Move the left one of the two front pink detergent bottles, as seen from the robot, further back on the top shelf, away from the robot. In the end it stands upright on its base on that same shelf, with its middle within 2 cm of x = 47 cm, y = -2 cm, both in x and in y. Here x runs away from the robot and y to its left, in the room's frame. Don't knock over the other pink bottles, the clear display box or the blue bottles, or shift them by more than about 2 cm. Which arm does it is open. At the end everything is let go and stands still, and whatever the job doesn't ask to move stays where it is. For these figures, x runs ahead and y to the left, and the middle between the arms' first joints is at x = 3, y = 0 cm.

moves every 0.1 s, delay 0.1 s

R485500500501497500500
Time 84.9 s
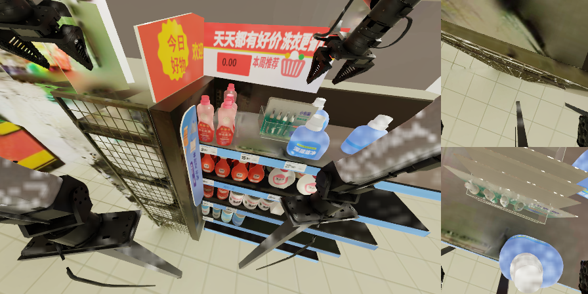C541 R583521361494590543599500513094 L407521342493589546599502512094

R470500500502495501500
R469500500503495501500
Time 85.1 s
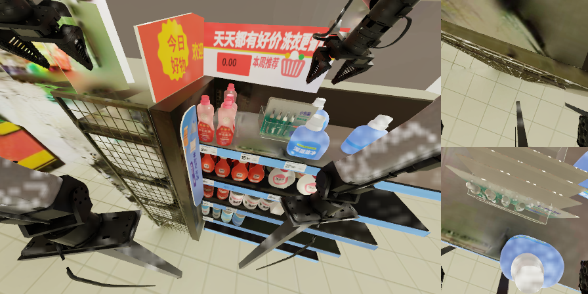C541 R581521361493590542599501515094 L407521342493589546599502512094

R466499500504496502493
R466496500506497501493
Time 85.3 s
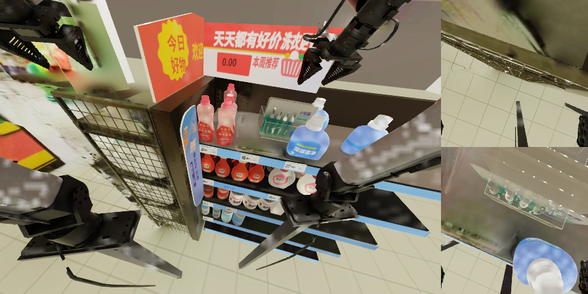C541 R575522362490590541598502521093 L407521342493589546599502512094

R458495500507496502500
R469494500506498502500
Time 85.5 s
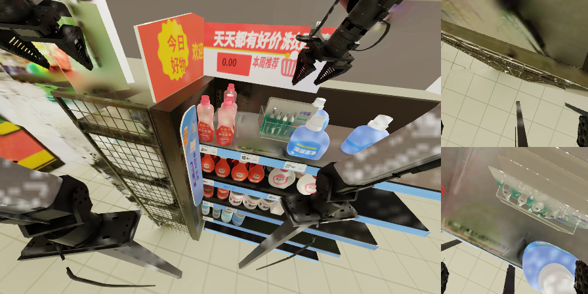C541 R568523362488590542597502525088 L407521342493589546599502512094

R470495501506499502495
R468495501507499502495
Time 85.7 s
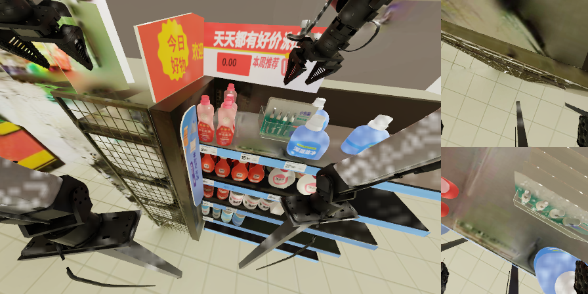C541 R562523361485589543596502529087 L407521342493589546599502512094

R459496501507496502500
R470495501506498502500
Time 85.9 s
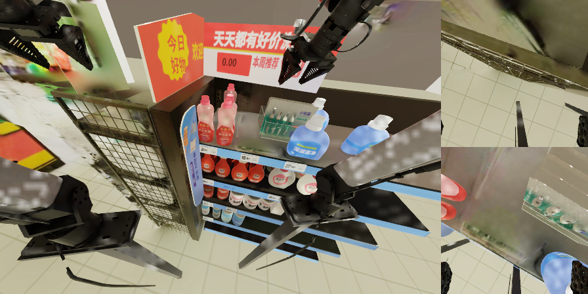C541 R556523361483588544595502532083 L407521342493589546599502512094

R471495504506499502495
R467498505506499502495
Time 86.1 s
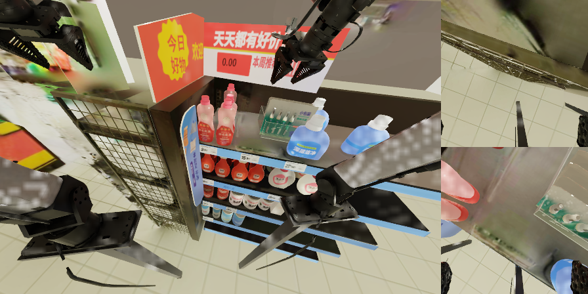C541 R551522361481587545593502536082 L407521342493589546599502512094

R458500504506496502500
R467502506505498502500
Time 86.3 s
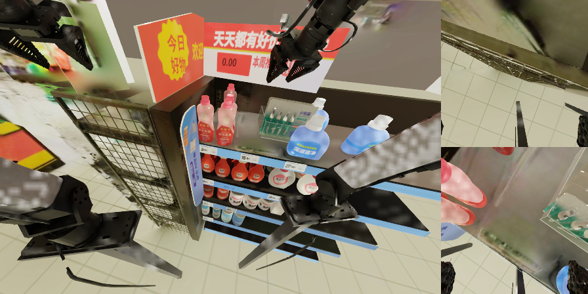C541 R545522360479586547592502539079 L407521342493589546599502512094

R468503508504499502495
R465503508505498502495
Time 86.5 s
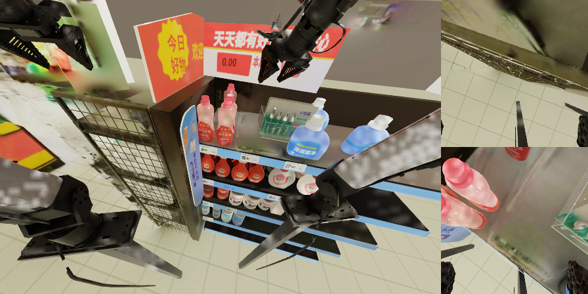C541 R539522360476585547591502542078 L407521342493589546599502512094

R456503507505496502500
R465502506505497502500
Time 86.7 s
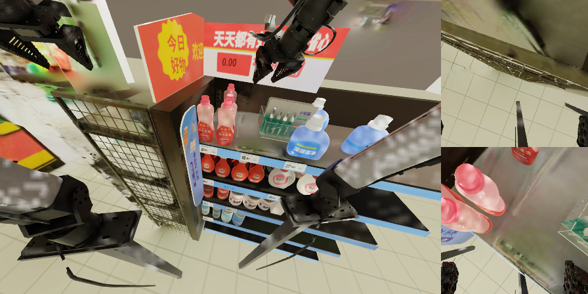C541 R534523360475584547589502545074 L407521342493589546599502512094

R465502507505498502500
R463500507506497503500
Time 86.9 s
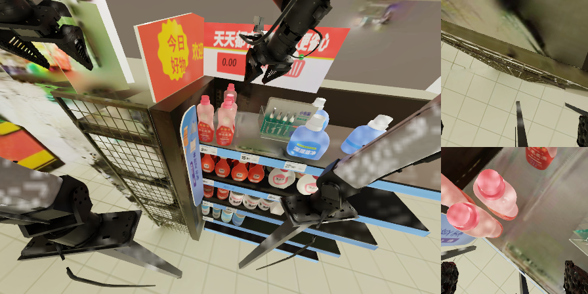C541 R528524360473584547588502548074 L407521342493589546599502512094

R454502507506495503500
R463500507506497503500
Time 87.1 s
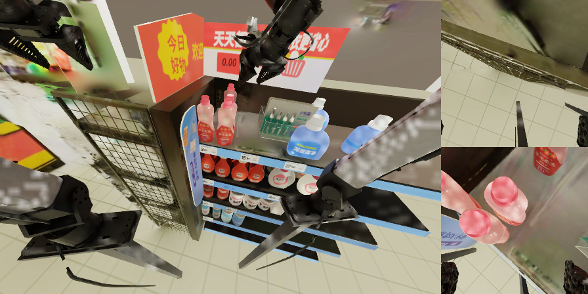C541 R523525360471583547586501551074 L407521342493589546599502512094

R463499508506497503491
R460497508507497504491
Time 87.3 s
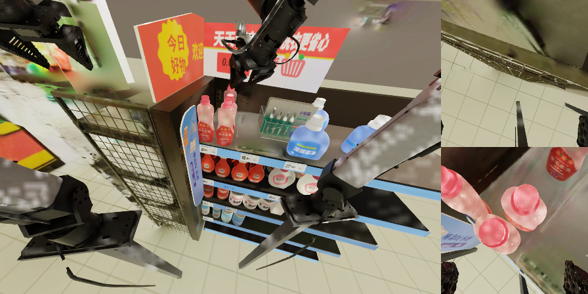C541 R517527360469583547584501554072 L407521342493589546599502512094

R456498507507496504500
R461495507507496505500
